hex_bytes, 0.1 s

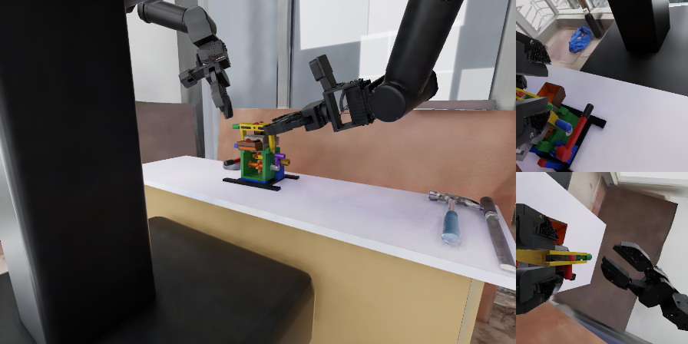R 36 60 756, -79 25 56, 50 -27 82, 21. L -101 20 818, 22 76 -61, 29 54 79, 28. Camera 231, 0 25 97, 100 0 0

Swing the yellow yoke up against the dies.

8008278078207FC88BD35800800800800800800A76
